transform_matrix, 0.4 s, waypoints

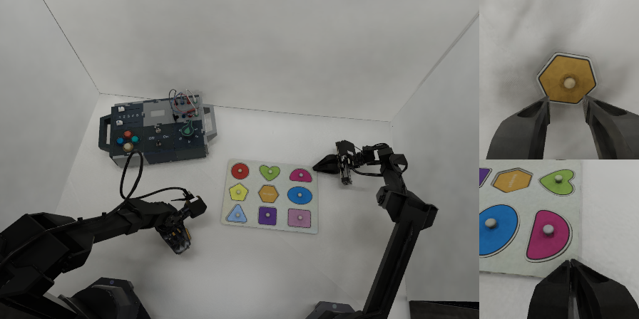R 502 -273 16, -7 85 -52, 100 8 -1, 0. L 224 168 48, -2 2 -100, -77 -64 0, 31. Camera 61 -32 934, 44 3 -90, 9 -100 1
right matrix: -0.034 0.997 -0.073 0.502 0.518 0.080 0.851 -0.273 0.854 -0.009 -0.519 0.016; gripper: 0.000
left matrix: 0.643 -0.766 -0.018 0.224 -0.766 -0.643 0.018 0.168 -0.025 0.002 -1.000 0.048; gripper: 0.031

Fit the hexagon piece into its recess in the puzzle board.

left matrix: 0.637 -0.771 -0.006 0.229 -0.771 -0.637 0.015 0.156 -0.015 -0.005 -1.000 0.027; gripper: 0.032
